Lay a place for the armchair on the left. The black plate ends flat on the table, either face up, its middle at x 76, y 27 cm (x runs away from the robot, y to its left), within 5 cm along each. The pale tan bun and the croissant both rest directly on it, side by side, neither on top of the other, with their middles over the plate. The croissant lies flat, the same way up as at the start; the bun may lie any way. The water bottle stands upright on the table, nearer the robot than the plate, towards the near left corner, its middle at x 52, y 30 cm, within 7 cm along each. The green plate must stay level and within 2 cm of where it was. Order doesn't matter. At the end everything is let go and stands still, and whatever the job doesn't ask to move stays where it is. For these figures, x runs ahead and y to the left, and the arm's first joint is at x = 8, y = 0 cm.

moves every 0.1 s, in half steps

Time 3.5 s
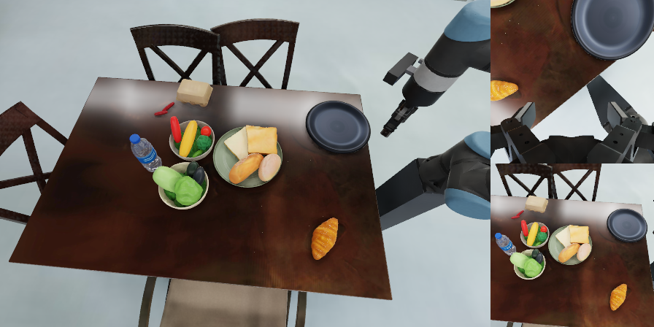C563 R601640350502600498571500571085

R486508493500492500500
R452528476500468500500
R404560443501434501500
R369598400501406501500
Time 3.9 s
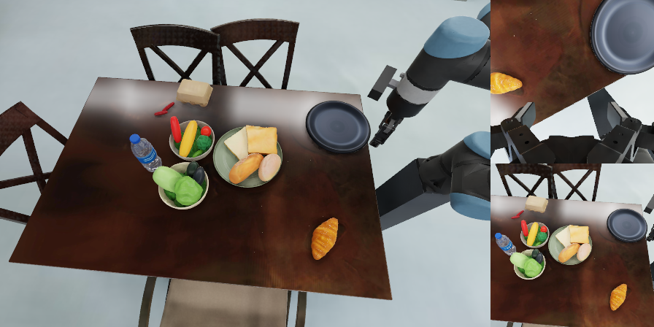C563 R590647343501600499550500587085

R357632351500386503500
R373656308500378500500
R406668282500378500500
R445666284500390500500
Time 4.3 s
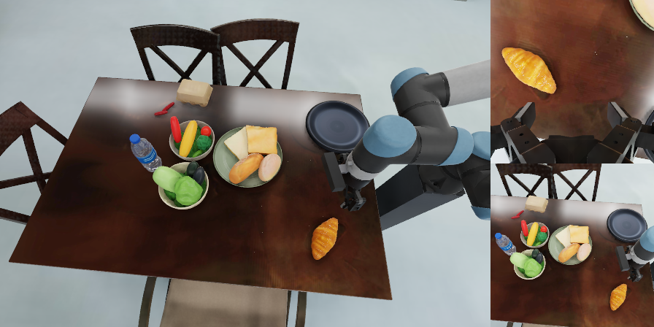C563 R568674308500600500476500597085

R481640319500412500500
R500594380500444500500
R505544445500474500500
R502512487
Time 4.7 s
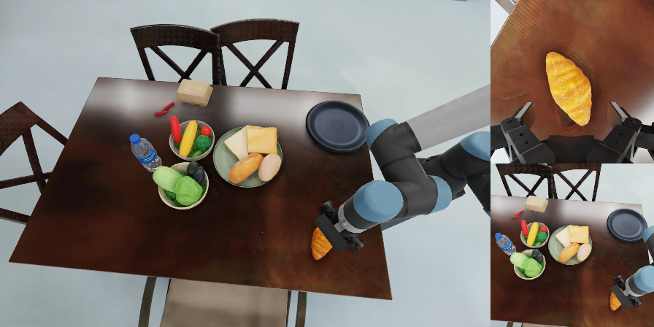C563 R566689288499600500446500584085

R504504502
R504504502
R504504502
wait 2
R503514500501486499500
R503524500501470499500
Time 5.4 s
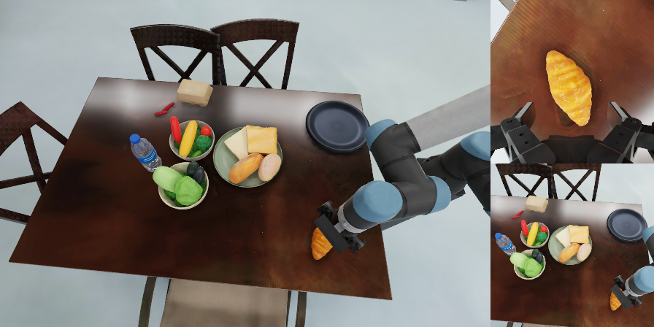C563 R567691288500600500441500581085

R501534499500458500500
R501534499500456500500
R501534499500456500500
R501534499500456500500
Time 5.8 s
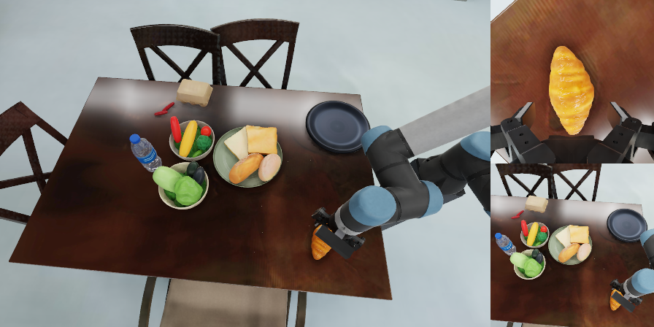C563 R567697288500600500421500562085

R501534499500472500500
R500534500500488500500
R501534501
R501536499
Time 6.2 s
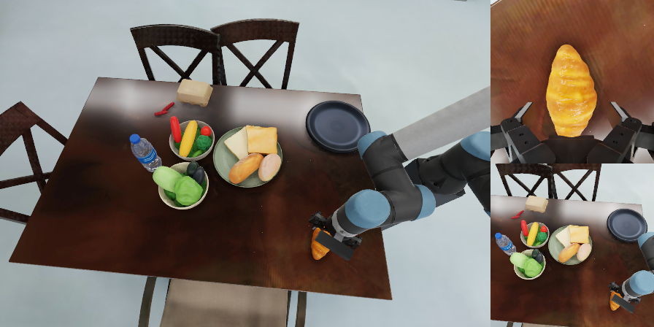C563 R567703288500600500416500555085

R501536499
R500536500
R501534501
R501524501
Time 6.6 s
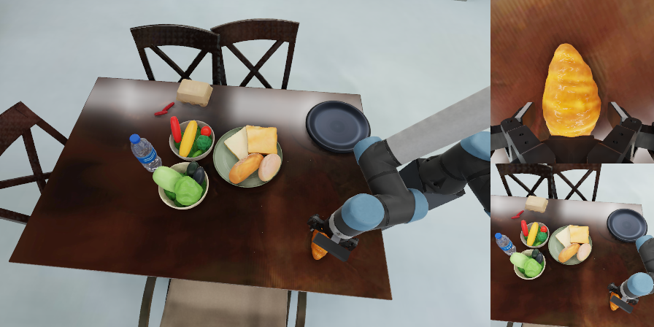C563 R567708288500600500416500555085

R501518499
R500514500
R501512499500500500460
R501506501500500500460
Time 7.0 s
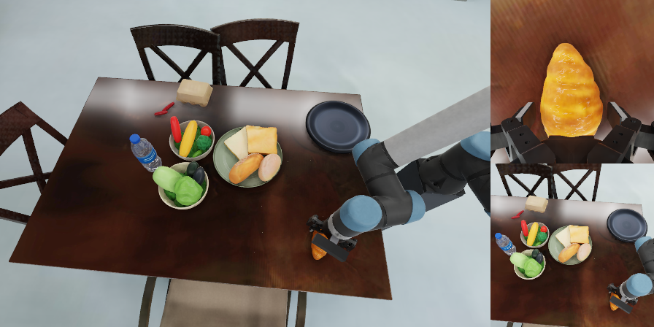C563 R567710288500600500416500555077

R503502500500500500460
R500502500500500500460
R501502499500500500460
R500502500500500500460
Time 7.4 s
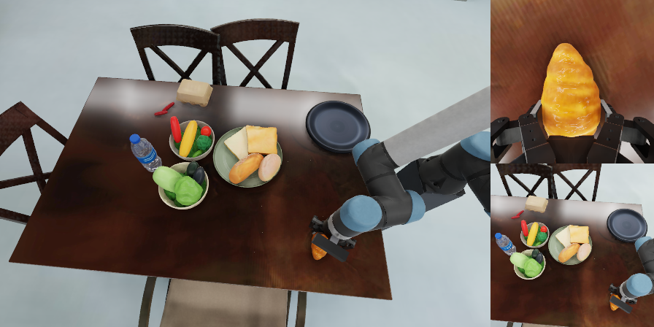C563 R567711288500600500416500555060

R500500500500500500460
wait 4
R500460500
R500420500
R511398533500484500490
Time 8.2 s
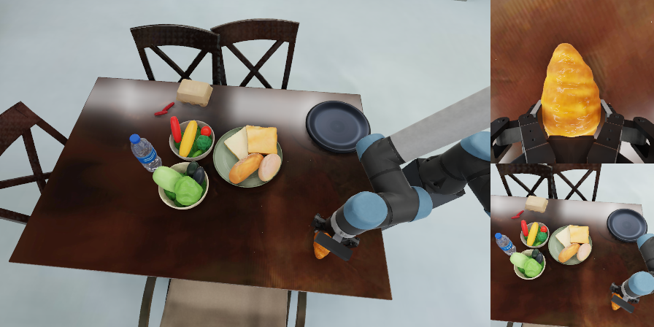C563 R568702289500600500416500554060

R520408565500468500490
R518444556500472500490
R507474523500488500490
hold
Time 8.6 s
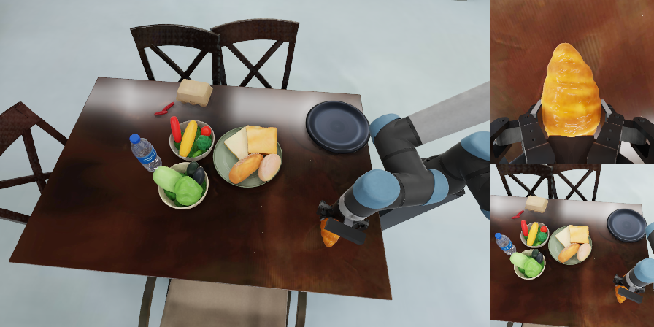C563 R570694296501600500409501542060

hold
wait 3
R495498510
R492498536
R488500574
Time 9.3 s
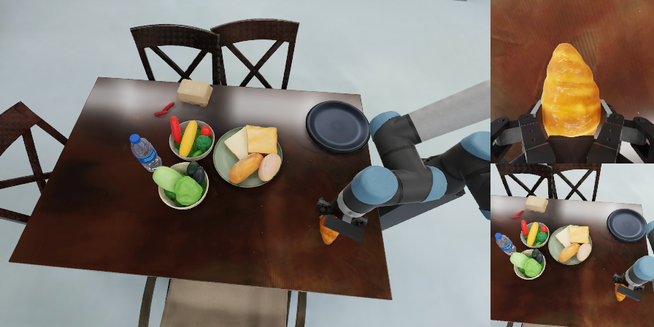C563 R569693300501600500409501542060

R487500613
R491500647
R501500673
R515502689
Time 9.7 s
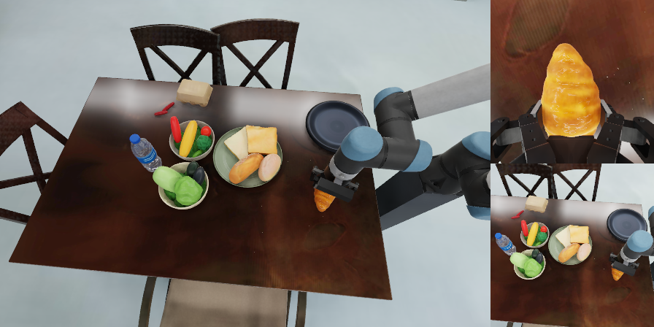C563 R568693328501600500409501542060

R532504699
R550506701
R569506695
R583508681
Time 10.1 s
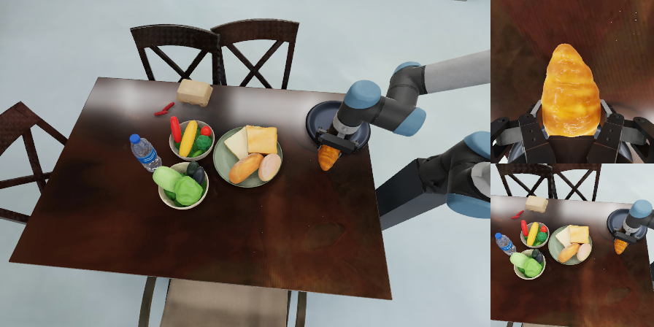C563 R578694364501600500409501542060

R593508666
R599510645
R600508622
R592508598
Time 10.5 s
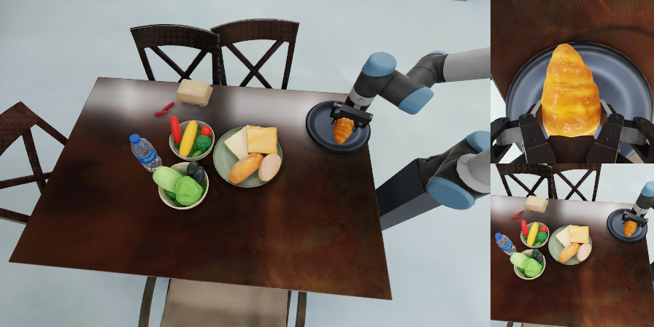C563 R596696390501600500409501542060

R578506576
R561506553
R538504531
R518504511
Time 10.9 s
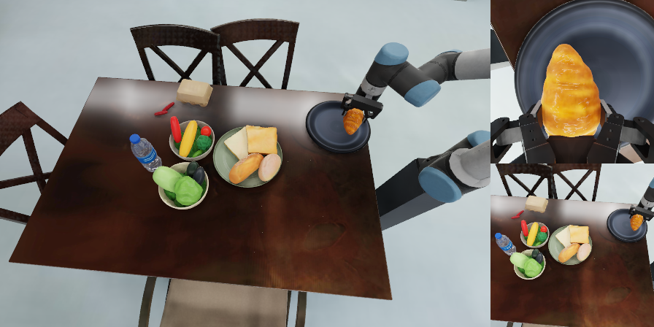C563 R605696399501600500409501542060

R504502502
hold
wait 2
R501512499500492500490
R501524499500484500490
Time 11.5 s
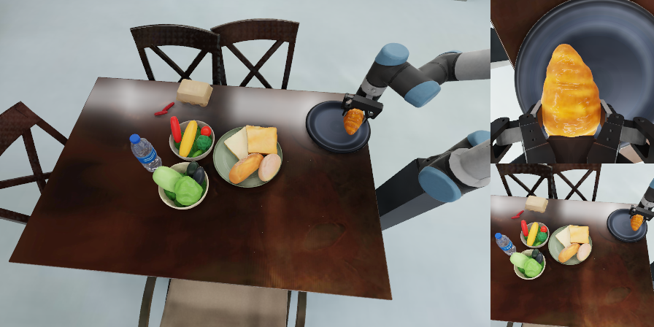C563 R606698399500600500408500540060

R501534499500478500490
R501530499499482501490
R501530499499482501490
R501532499500480500490
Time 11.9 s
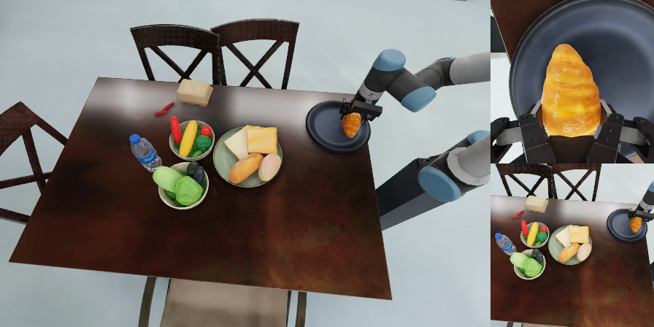C563 R606703400500600500404500528060

R503536497500478500490
R503532497499482499490
R502524496499490499490
R500518497
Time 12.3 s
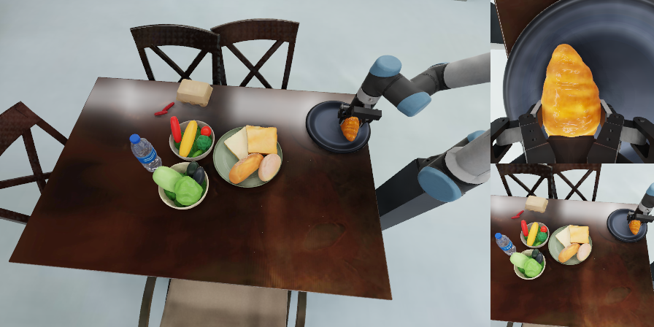C563 R606707399500600500402500518060

R500512497500500500525
R501508499499500501525
R501504499500500500525
R501502499499500499519
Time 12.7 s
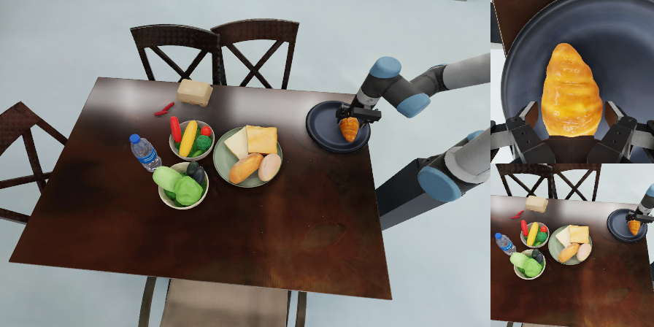C563 R606708399500600500402500518082

R500502497499500499506
hold
hold
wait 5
R500466500
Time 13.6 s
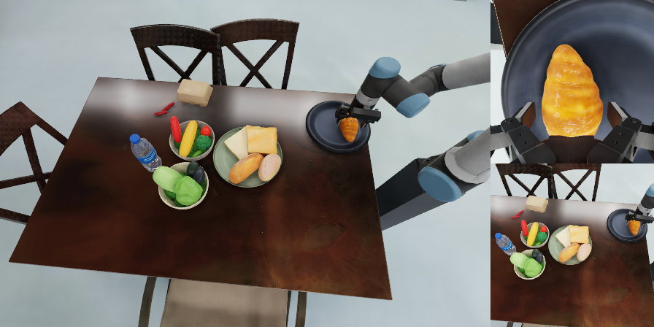C563 R606708399500600500402500518085

R500432500
R498416540501506501500
R497428578501514501500
R495434606501512501500
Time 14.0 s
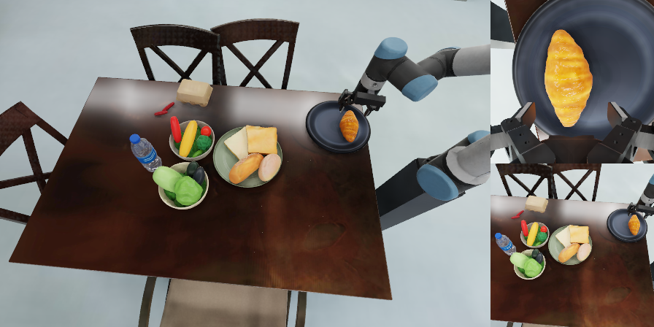C563 R606695407500600500403500523085

R496434605
R496434605
R496436605
R497460566
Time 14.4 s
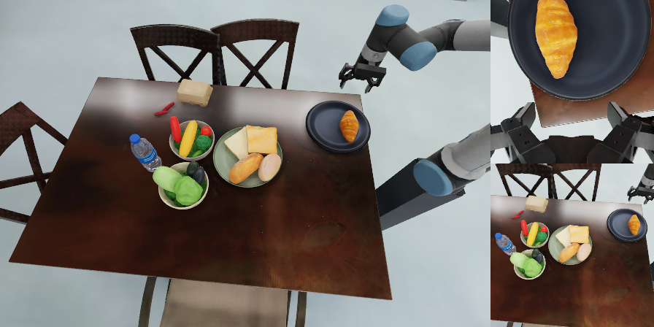C563 R605684426500600500403500524085

R498484528
hold
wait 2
R501508507
R501520513
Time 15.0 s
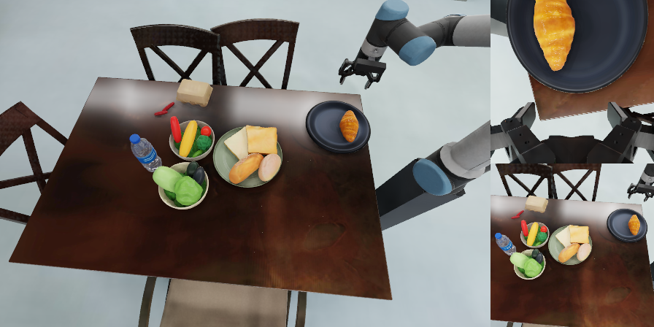C563 R605684428500600500403500524085

R500528516500502500500
R500530516
R502530514
R503530516
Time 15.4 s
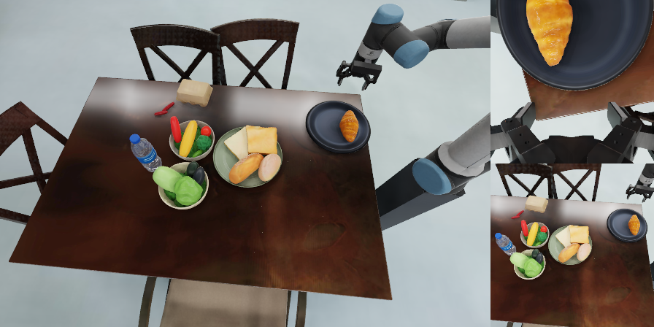C563 R605689431500600500403500525085

R503528513500502500500
R503528513
R503530513
R503532516499502499500
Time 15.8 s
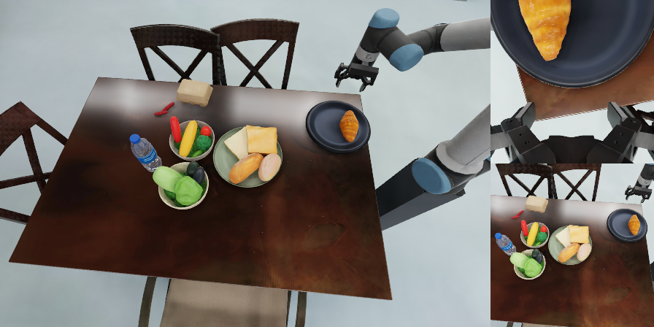C563 R606694434500600500403500526085

R505532514
R502530514
R502530514500502500500
R502528514
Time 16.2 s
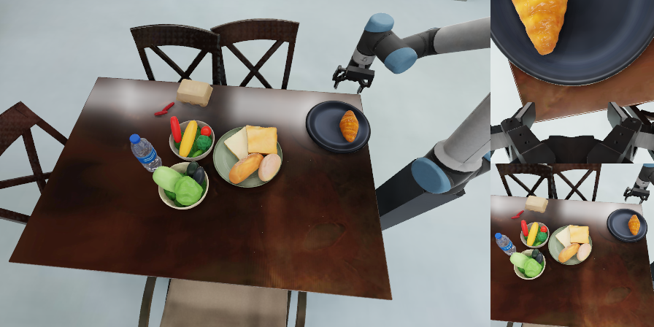C563 R606699437500600500404500527085

R504530510
R503532503
R501534499
R501534499
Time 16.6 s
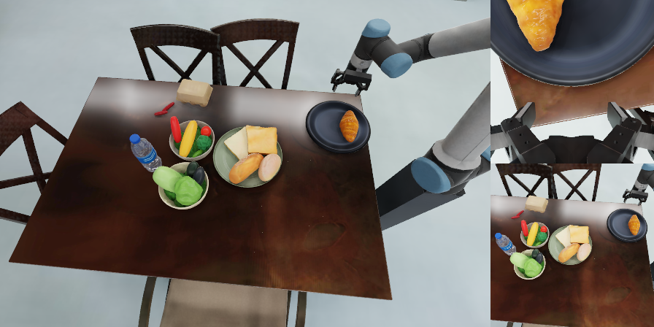C563 R606705438500600500404500527085

R501534499
R501536499
R501534499
R501532499
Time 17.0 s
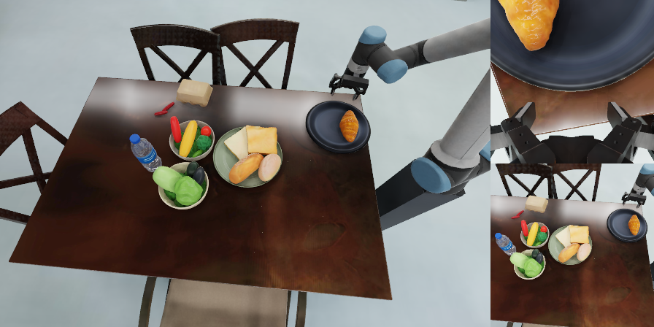C563 R606711438500600500404500527085

R501522499
R501516499
R498508486
R496506474
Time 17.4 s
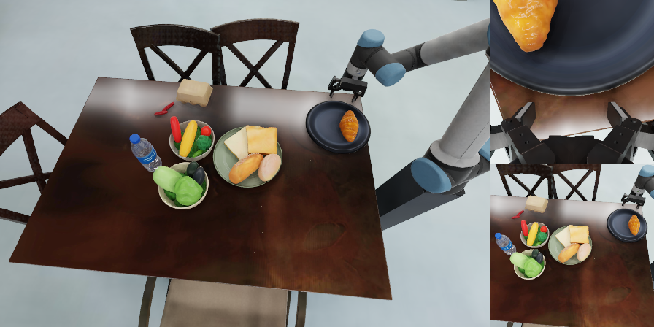C563 R606713437500600500404500527085

R492502467
R492500467
R489498467
R492498467
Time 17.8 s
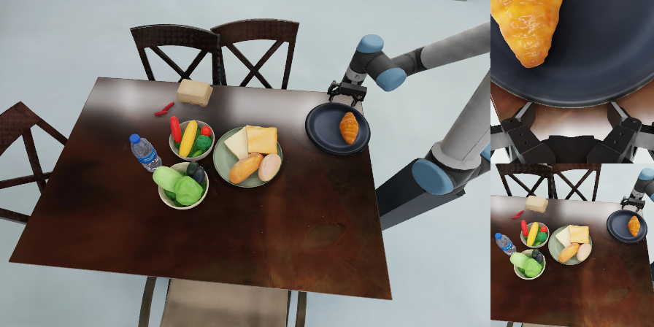C563 R604713431500600499404501527085

R491498468
R492498467
R493498477
R493498477
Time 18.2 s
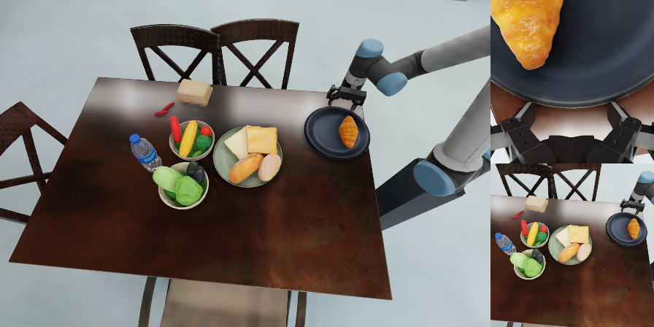C563 R603714426500600499404501527085

R493498474
R491496465
R492496467
R491498468
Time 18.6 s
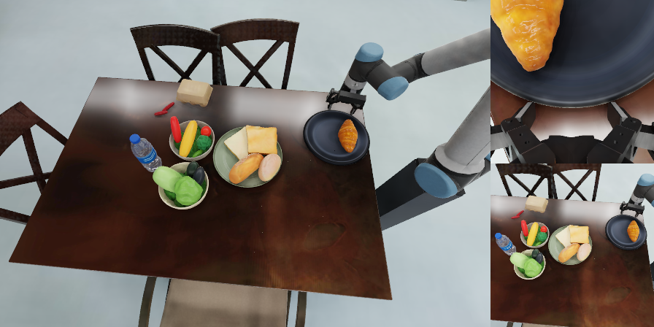C563 R602713420500600499404501527085

R491498468
R489498467
R491496465
R494498476
